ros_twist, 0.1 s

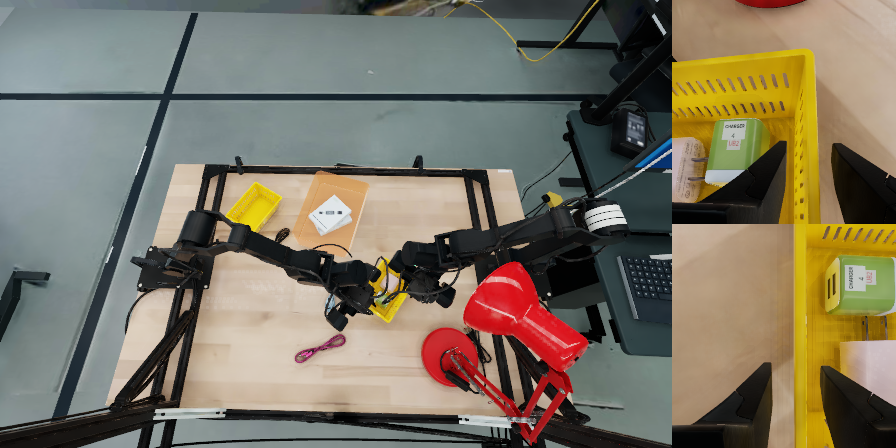R -55 -182 54, -27 33 -90, 57 81 13, 21. L -107 -70 56, -32 -65 -69, -80 57 -17, 22. Camera -262 14 928, 42 1 -91, 2 -100 0

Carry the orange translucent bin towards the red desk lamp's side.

right_twist: {linear: {x: 0.004, y: -0.009, z: 0.071}, angular: {x: -0.01, y: -0.01, z: -0.02}}
right_gripper: {position: 0.022}
left_twist: {linear: {x: 0.006, y: 0.016, z: 0.064}, angular: {x: 0.00, y: 0.00, z: 0.00}}
left_gripper: {position: 0.022}
